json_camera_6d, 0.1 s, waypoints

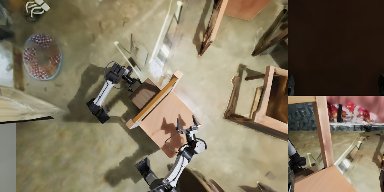R 266 144 1056, -22 -96 18, 98 -22 3, 98. L -54 -72 1525, 72 63 27, 69 -71 -17, 98. Camera 1667, 0 -8 -100
{"right": {"position": [0.266, 0.144, 1.056], "rotation": [-0.008, -0.186, -0.983, 0.975, -0.219, 0.033], "gripper": 0.098}, "left": {"position": [-0.054, -0.072, 1.525], "rotation": [-0.088, -0.309, 0.947, 0.686, -0.708, -0.167], "gripper": 0.098}}

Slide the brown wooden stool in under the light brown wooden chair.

{"right": {"position": [0.266, 0.144, 1.055], "rotation": [-0.002, -0.190, -0.982, 0.975, -0.217, 0.040], "gripper": 0.098}, "left": {"position": [-0.047, -0.074, 1.529], "rotation": [-0.100, -0.324, 0.941, 0.705, -0.691, -0.163], "gripper": 0.098}}
